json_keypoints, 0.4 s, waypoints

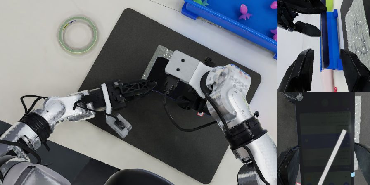R 306 18 90, -3 40 -92, 100 2 -2, 74. L 272 85 80, 67 -75 -3, -2 2 -100, 35. Camera 98 25 990, 16 8 -98, 46 -89 0
{"right": {"points": [309.0, -29.7, 200.2, 258.8, 16.8, 90.9, 353.0, 18.9, 89.2]}, "left": {"points": [191.6, 174.1, 83.7, 270.9, 85.3, 52.6, 272.1, 84.1, 107.6]}}

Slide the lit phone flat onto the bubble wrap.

{"right": {"points": [311.1, -29.1, 196.2, 282.2, 18.0, 86.4, 335.4, 19.1, 85.8]}, "left": {"points": [161.9, 228.3, 106.4, 241.6, 148.8, 56.4, 259.0, 152.6, 109.3]}}
